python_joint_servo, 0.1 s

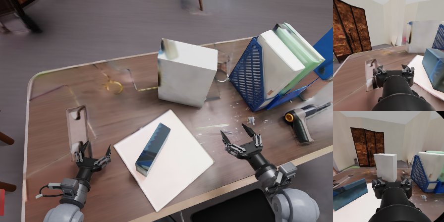R joints -98 61 71 135 40 -35 -27, 417 -322 230, 92 26 -28, 28 -96 3, 90. L joints 97 -75 -28 -130 -12 22 -2, 420 177 74, 92 -19 -34, -19 -98 3, 90. Camera 152 3 853, 47 -12 -87, -6 -99 11
right.servo_j([-1.704, 1.058, 1.233, 2.356, 0.693, -0.620, -0.473])
right.gripper.move(0.090)
left.servo_j([1.692, -1.315, -0.497, -2.268, -0.207, 0.391, -0.032])
left.gripper.move(0.090)

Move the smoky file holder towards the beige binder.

left.servo_j([1.593, -1.287, -0.424, -2.300, -0.235, 0.530, -0.070])
